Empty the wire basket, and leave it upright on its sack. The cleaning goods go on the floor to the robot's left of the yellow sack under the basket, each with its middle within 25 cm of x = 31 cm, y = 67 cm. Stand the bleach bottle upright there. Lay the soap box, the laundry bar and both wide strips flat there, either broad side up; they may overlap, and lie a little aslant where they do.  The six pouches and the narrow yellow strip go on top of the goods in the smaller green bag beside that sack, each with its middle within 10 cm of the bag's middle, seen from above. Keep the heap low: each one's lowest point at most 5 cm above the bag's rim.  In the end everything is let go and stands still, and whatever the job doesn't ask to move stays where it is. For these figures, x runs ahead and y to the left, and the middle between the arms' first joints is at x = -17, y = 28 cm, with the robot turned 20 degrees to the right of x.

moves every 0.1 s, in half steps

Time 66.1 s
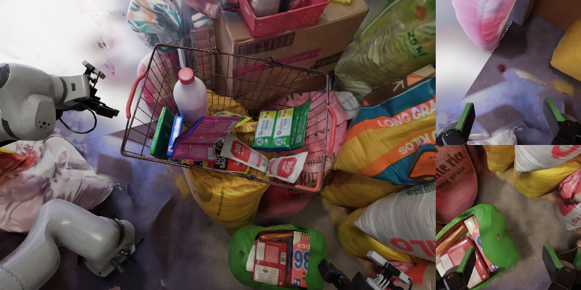C565 R585682243529588537580499440091e484638132 L405683372527589537582499443091e369627230

L515456487497506499467
L534410475496510501467
L549368462494514499469
L559338452493518497486
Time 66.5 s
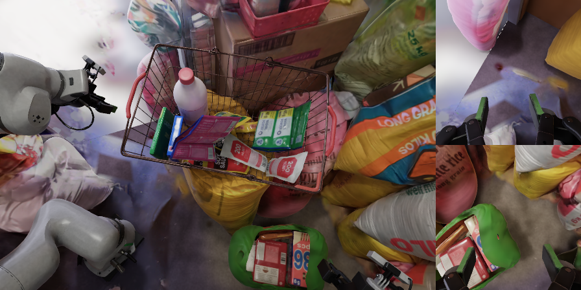C565 R585682243529588537580499440091e484638132 L408674370528590534579499439058e369626230

L546372461495512496500
L546374457495512496500
L548372450494514495500
L557358442492516496500
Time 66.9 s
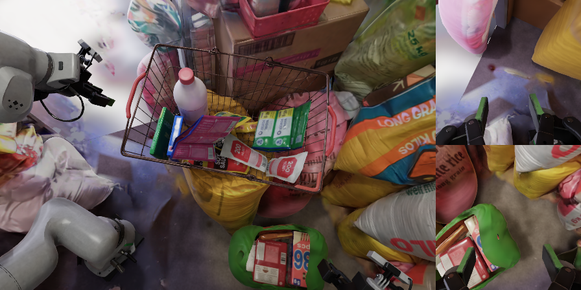C565 R585682243529588537580499440091e484638132 L414656364530591529574497433059e368626231

L562344438491518497500
L565340439492518498500
L565342443490520500500
L570348447487520502500
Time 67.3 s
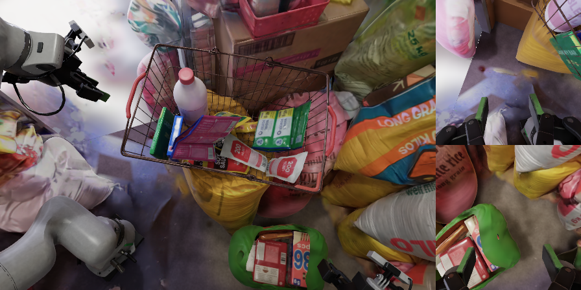C565 R585682243529588537580499440091e484638132 L422634353533591524567495426059e367625235

L576352448486520505500
L592364447487522506500
L607374444487522509500
L610404452490520510500
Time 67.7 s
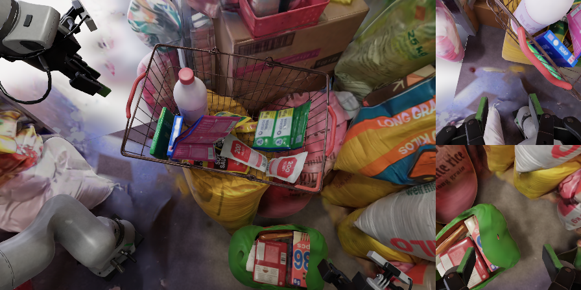C565 R585682243529588537580499440091e484638132 L434616344532593516558494419059e371619243

L607430458492516510500
L601448467494512509500
L577464474495508506500
L576466473495506506500
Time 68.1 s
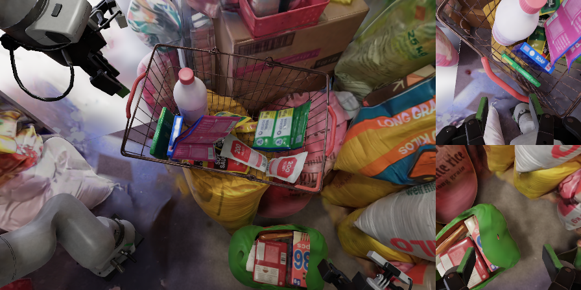C565 R585682243529588537580499440091e484638132 L448610339528595513553496415059e377615250

L578468469496506505500
L589466464496506505500
L578470469495504503500
L582472471495504503500
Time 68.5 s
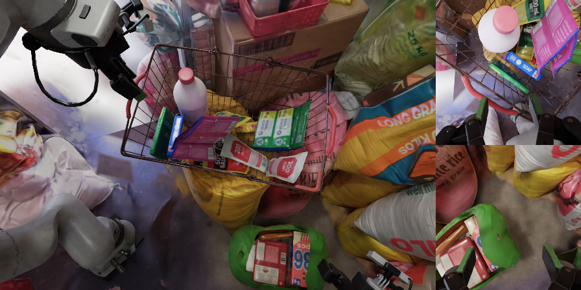C565 R585682243529588537580499440091e484638132 L458608334525596512550498414059e382613254

L585472471496504505500
L592472469496506505500
L579474473496504505500
L581476474496504505500
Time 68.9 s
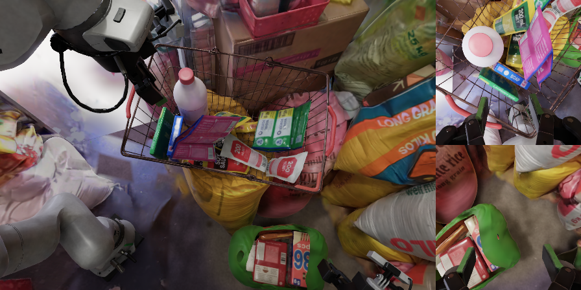C565 R585682243529588537580499440091e484638132 L470606330523597512548499412059e387612258

L584478474497504507500
L592478471497504507500
L576480477497502507500
L577490481498502508500
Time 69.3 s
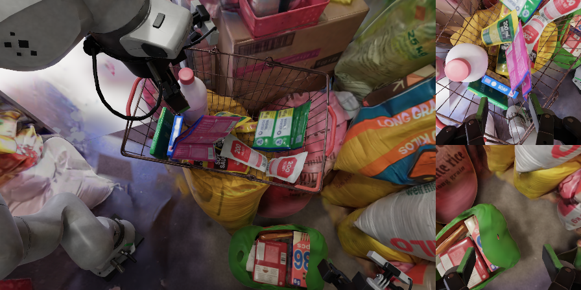C565 R585682243529588537580499440091e484638132 L482605326521597510545499411059e394611264

L576498484500502507500
L576502487503502508500
L569502487503502508500
L550510495503500505500
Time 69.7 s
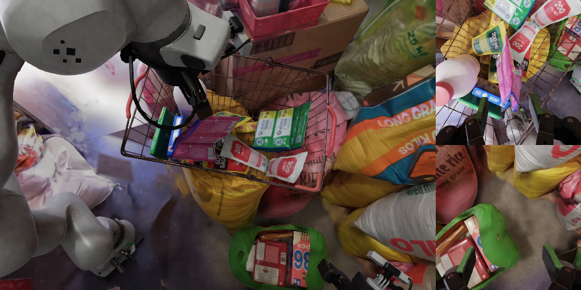C565 R585682243529588537580499440091e484638132 L493607323518598508542500409059e400610268

L533516502
L519518506
L514518507504496502500
L513518505506496501500
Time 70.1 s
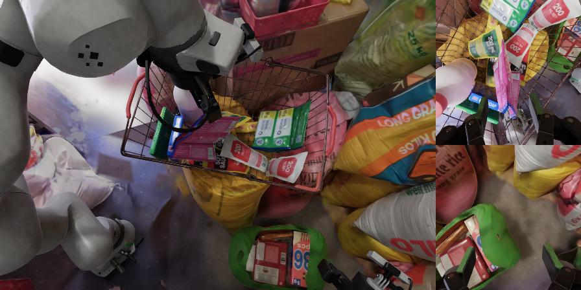C565 R585682243529588537580499440091e484638132 L496610323517598507542499409059e402610270

L512520504506496501500
L512520504506496501500
L509520503506496501500
L507520503506496501500
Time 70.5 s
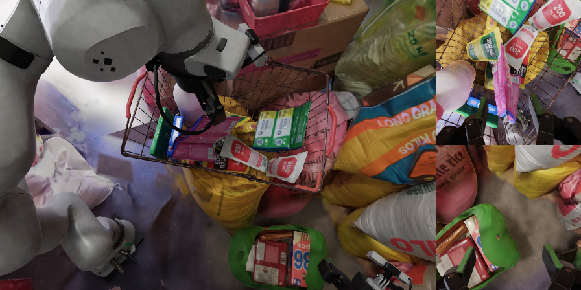C565 R585682243529588537580499440091e484638132 L498612323517598507542499409059e402610269

L504514502506496501500
L501508502507496500500
L497502499507496500500
L497500499507496500500
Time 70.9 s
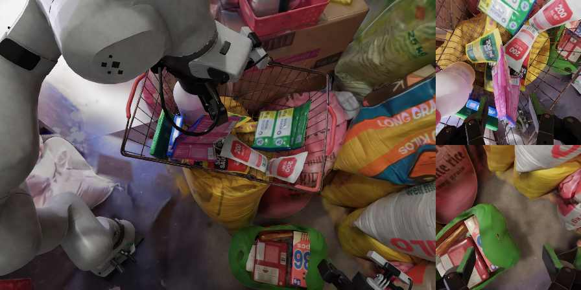C565 R585682243529588537580499440091e484638132 L499614323517598507542499409059e402610269

L494498499507496500500
L496498501507496500500
L494500499504496499500
L493500497
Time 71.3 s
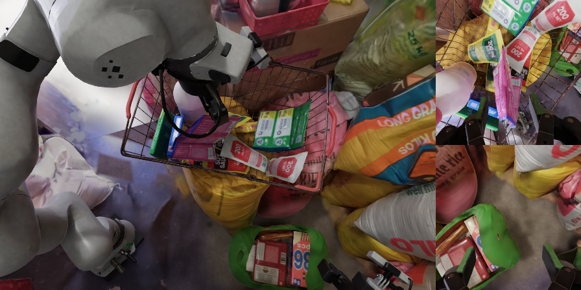C565 R585682243529588537580499440091e484638132 L499614323517598509543501410059e402610269

L493500497
L496500501
L498500501
hold
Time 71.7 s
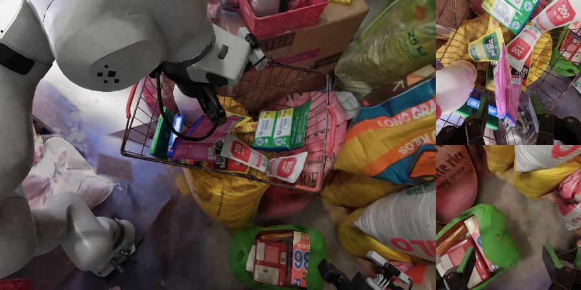C565 R585682243529588537580499440091e484638132 L498614323517598510544502410059e401610268

hold
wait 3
L500524507503498501500
L499546513504496502500
L499560513504496502500
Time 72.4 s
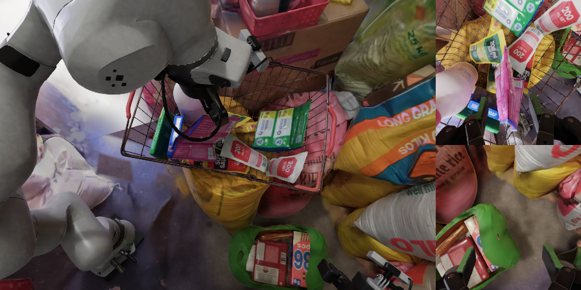C565 R585682243529588537580499440091e484638132 L499617325516598511544503410059e400610267

L497564507
L495552503
L491540501
L490522500
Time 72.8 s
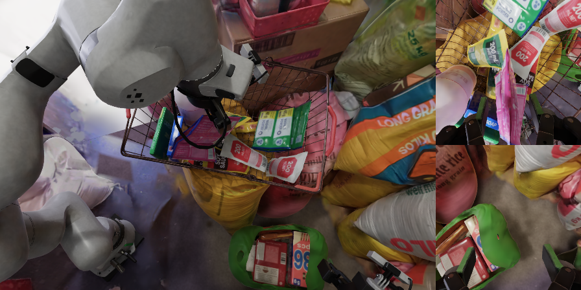C565 R585682243529588537580499440091e484638132 L500625326515598511545504411059e398610265

L489510498
L492502498502500499460
L492498498502500499460
L493498500502500499460
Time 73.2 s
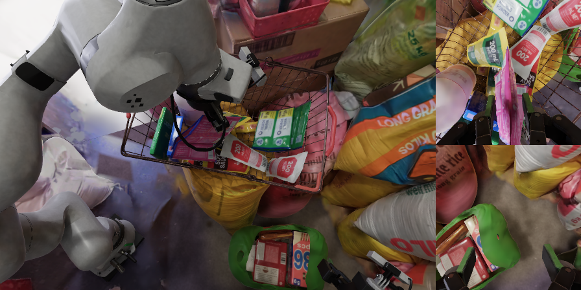C565 R585682243529588537580499440091e484638132 L500626325515598512545504411033e397611264

L493498500500500500460
L496498501500500500475
L496498501500500500485
L497498502500500500487
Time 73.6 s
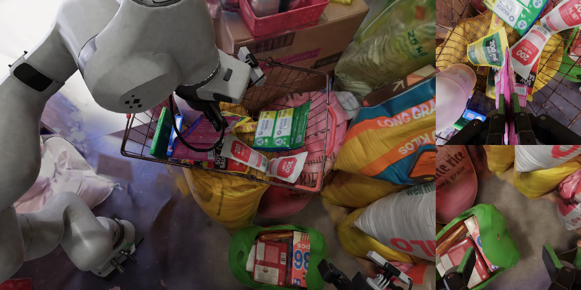C565 R585682243529588537580499440091e484638132 L499626325515598512545504411013e396611264

L497498502500500500488
L497498502500500500488
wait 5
R498474516496498501460
R495450532494496502460
R493426546489494502460
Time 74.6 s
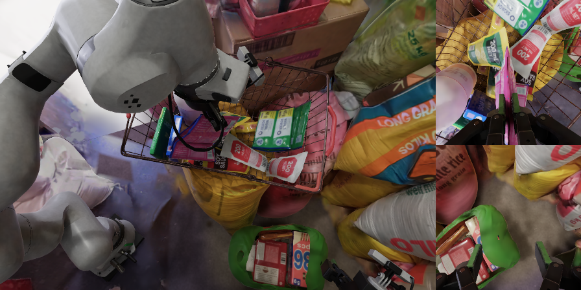C565 R585679244529588537580498441066e485637133 L499626325515598512546504411012e396611263

R491430547491494504460
R491428554487494506472
R489426558487494506479
R487420562486494507493
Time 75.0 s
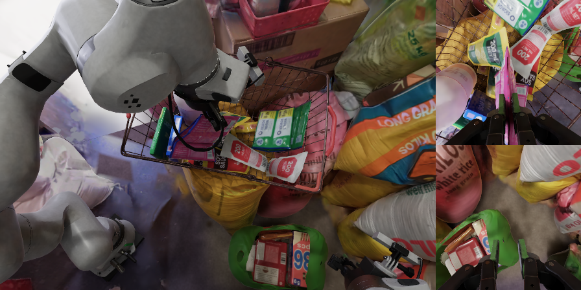C565 R585669250528590533583495444030e489630138 L499626325515598512546504411012e396611263

R486430553488496508500
R485428556488496508500
R483426557487496509500
R481418561486494507500
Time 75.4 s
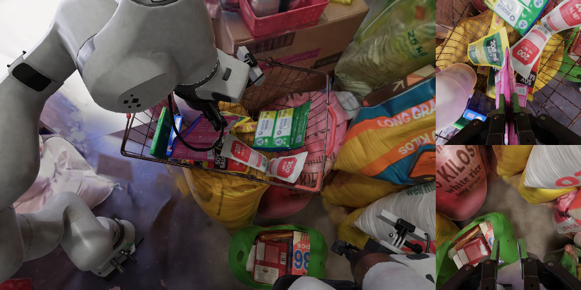C565 R583659257525592529585493448030e495624145 L499626325515598512546504411012e396611263

R483430553488496508500
R479414565486494507500 L499470496
R475398577482494510500 L497440492
R468376592481492508500 L487398487502500492490
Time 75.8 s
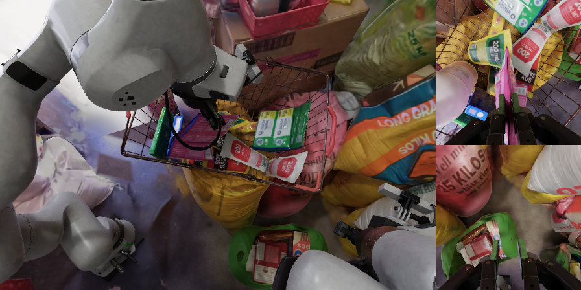C565 R580647264523595523587491452030e501618154 L497623325515598512546504411012e396611263

R468364606480492506500 L480366485504500485490
R467364615483492504500 L468352481506498477490
R465368616485492503500 L457350476506498469490
R452382615482492498500 L444354471507498464490
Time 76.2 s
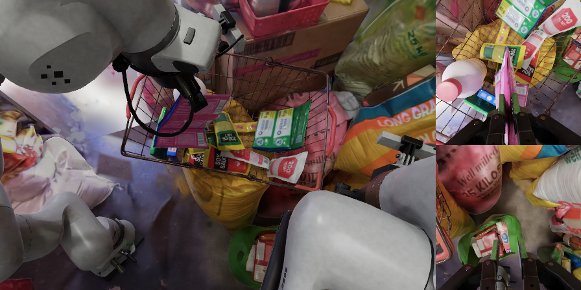C565 R574628279520596517590488458030e511613171 L490602324525595519548504412012e394611263

R438390612479492495500 L435358465506500459490
R428430590474492491500 L435378462506500462490
R424466569472490490500 L442398465504502466490
R427496550472490490500 L455416470501502470490
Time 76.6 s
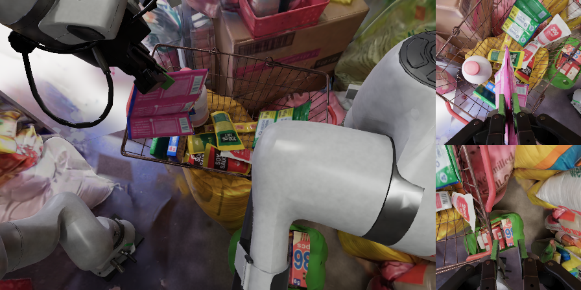C565 R562619291523597506592480467030e519612189 L477584321541588525550501413012e387612258

R444504531477494491500 L477440477500502476490
R457514519483496492500 L487448485498504479490
R468518510487498495500 L494456487498504479490
R475522502488500493500 L496456491496504481490
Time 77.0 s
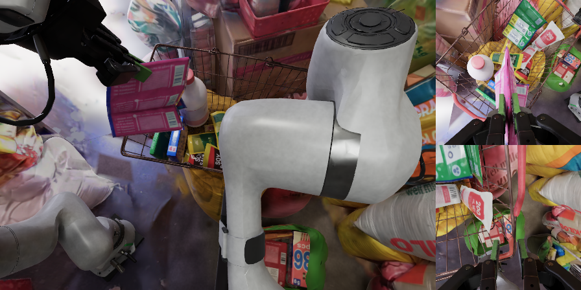C565 R555623295525597499593476474030e521613196 L470577320547584526551498414012e383613255

R478522500488500493500 L498460489498504482490
R482522498491500494500 L502462489499504484490
R483520497491502494500 L505468487500504486490
R487518495493502493500 L510470486498504487490
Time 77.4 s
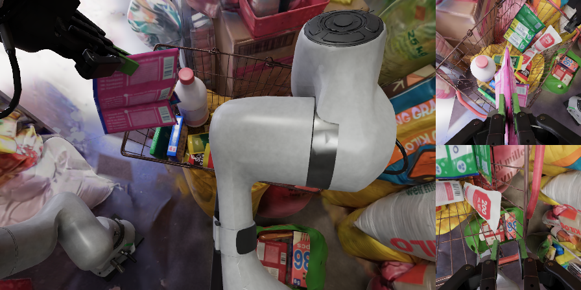C565 R552626296525597496594475476030e521613197 L467574320550582527551497414012e382613255

R488516493493502493500 L511472488498504487490
R488516493493502493500 L512472489498504487490
R488516493493502493500 L512472489498504487490
R491514494494502492500 L515476490497504488490
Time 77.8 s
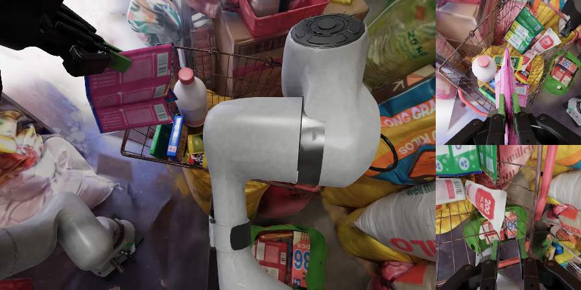C565 R550628297526596494594473478030e520613197 L465572319552581528551497414012e381613254

R494508495495504493500 L518478490498506489490
R498504494497504492500 L522482490496506491490
R500502493498504494500 L525484490496506491490
R500500493498504494500 L525486490496506491490
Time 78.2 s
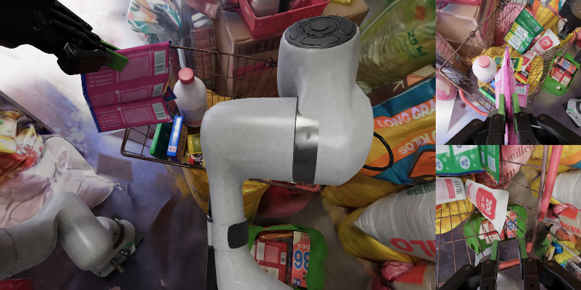C565 R550628297526596493594473478030e520613197 L464571319553580528551496414012e380614254

R500502493498504494500 L525486490497504492490
R498500494498502494500 L523488494497504492490
R498500494 L518492498
R498500494 L513494501
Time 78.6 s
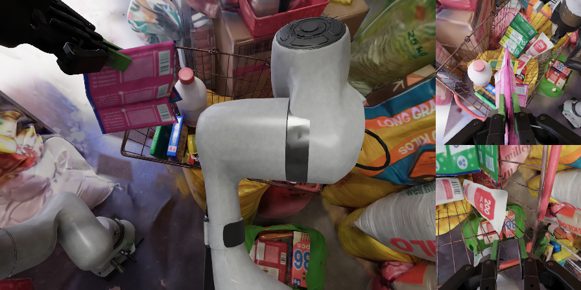C565 R550629297529595492593470477030e520613197 L466569318556579526549494413012e380614254

R498500494 L509498503
R501498494 L507500503
R501498494 L507500503
R501498494 L504500502
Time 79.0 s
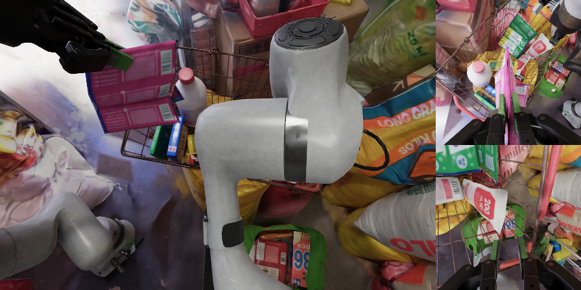C565 R550629296529595492593470477030e520613197 L467569318556578525548493413012e381613254

R499498496
hold
hold
hold
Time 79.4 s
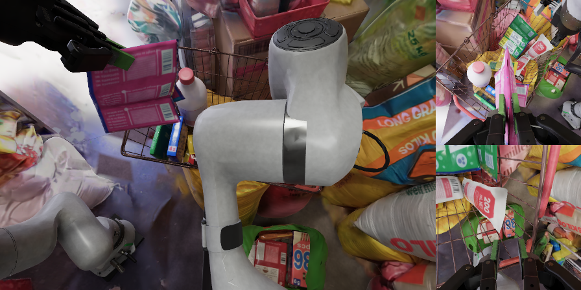C565 R550629296529595492593470477030e520613197 L467569318557578525549493413012e381613254

hold
hold
hold
hold
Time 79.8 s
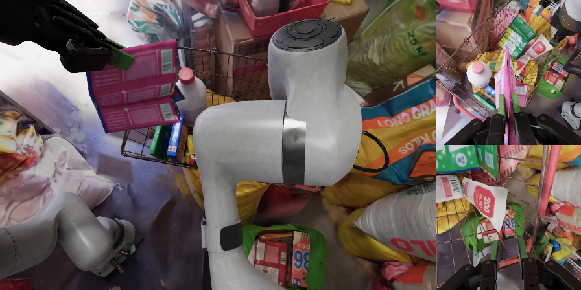C565 R550629296529595492593470477030e520613197 L467569318557578525549493413012e381613255

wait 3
R504508502 L468498500500498507490
R504518502 L438496501499496513490
R502526503 L411494500500494517490
R501522502501500502500 L423494504503496515490
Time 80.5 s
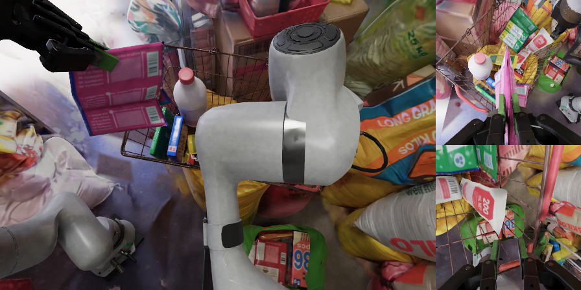C565 R550631296530595491592469477030e519613196 L460569317554581524550492414012e381613256

R498524501 L420500514502496518490
R498524501 L414508520502496521490
R497526502 L403514525500496524490
R496522501 L422512524502496521490
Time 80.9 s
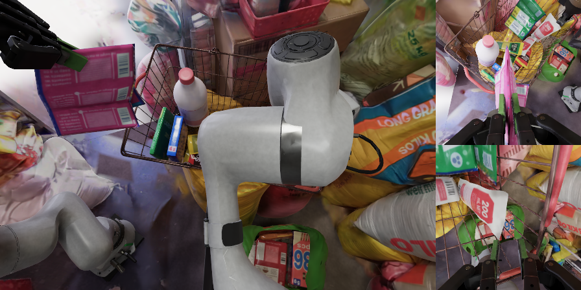C565 R551634296530595490592468478030e519613195 L448569317548585523552493415012e382613258

R494524499502502503500 L421518527497498521490
R493526500 L421528530496498522490
R491528501 L410538535491500526490
R492524503 L427530531495500521490
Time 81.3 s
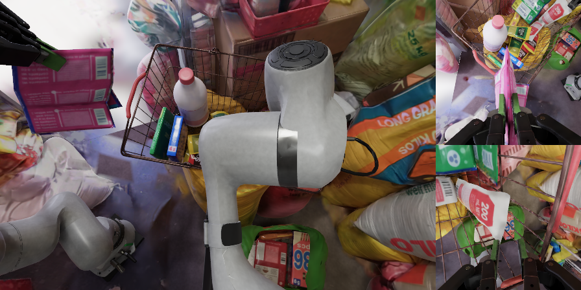C565 R552637296531595489592467478030e518612193 L438573320541589518553493415012e383612262

R492524503 L432540532492500520490
R494526502 L436550534487502521490
R496530501 L428564537484502523490
R496524501 L439554532486502519490
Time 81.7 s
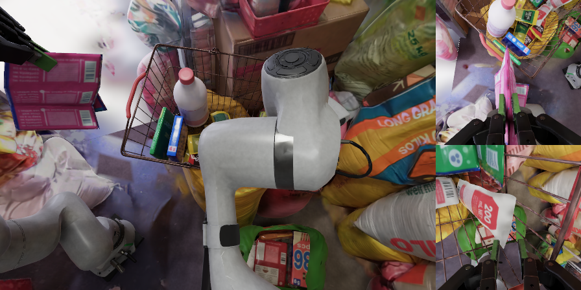C565 R551641296531595490592468478029e518612192 L430579325534593512554491416012e384611265

R497518499 L447562532485504517490
R500510500 L448574530480504516490
R500506500 L445588533475506517490
R501506502 L451576524481506515490
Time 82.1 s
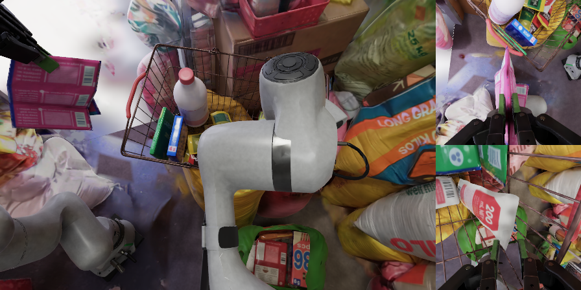C565 R551642296531595490592468478029e517612191 L425587331529596503554486417012e384611267

R499510503 L455582523480506514490
R499514503 L459588521477506513490
R498516504 L458598524475508512490
R499514503 L461584517478506510490
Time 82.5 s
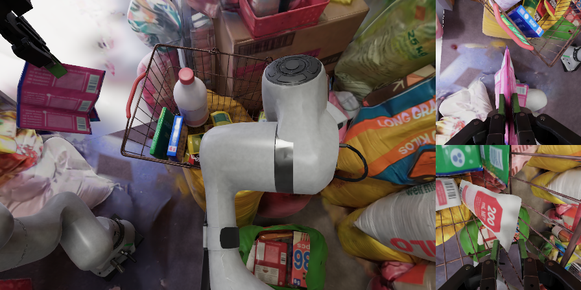C565 R550643296529595491592469477029e517612190 L422597335525596492554479418012e383611268

R499514503 L464588518478506510490
R499516506 L466590518477508509490
R499516506 L469600521476508507490
R501514504 L471584517480506506490
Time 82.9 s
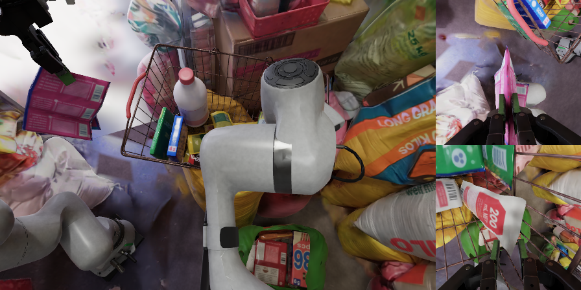C565 R550645297529595491592470477029e517612190 L420608339522595480553471421012e382612269

R501514504 L475588517479506505490
R499516506 L477590516478508503490
R499518506 L475600517475508502490
R499514506 L479582512481506501490
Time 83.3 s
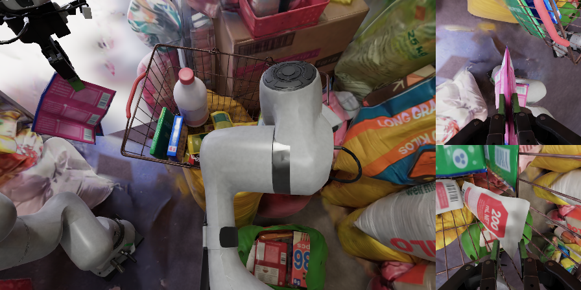C565 R549646297529595491592470477029e517612190 L418619343520593469553463424012e382612270

R496516505 L481586508480506499490
R495518506 L482590505479506497490
R493520507499500503500 L482600505475506495490
R493518507 L483582500479506495490
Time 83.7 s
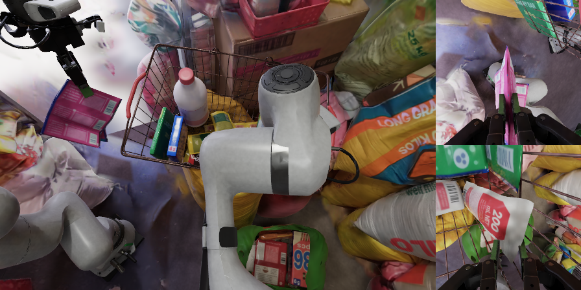C565 R549648297528595491593470477029e517612189 L417631346519590460552456427012e383611272

R487510509503498508500 L486586497478506493490
R478504510507496514500 L488588493477506491490
R471498510509494520500 L488596493474504491490
R472496509510494518500 L489578491479504490490
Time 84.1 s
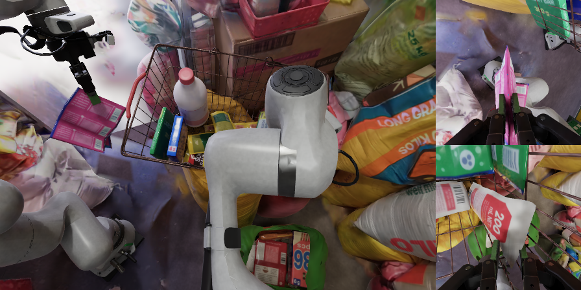C565 R548649298523597493594476475029e517612189 L417642348520585451551449431012e383611274

R470492509510490518500 L489582488478504489490
R465490509511488519500 L489586483477504487490
R458488509510486522500 L488596482475502485490
R465490509510488518500 L488578482479502487490
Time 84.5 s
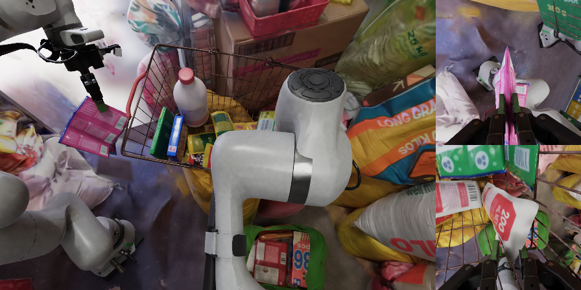C565 R544648298514599498596486476029e517612187 L416654349522580444550441436012e385611276

R467490508510488518500 L488582479480502485490
R465490509511488519500 L489584476480502485490
R462488509512488521500 L489594473478500481490
R468490507508488516500 L489576473480500485490
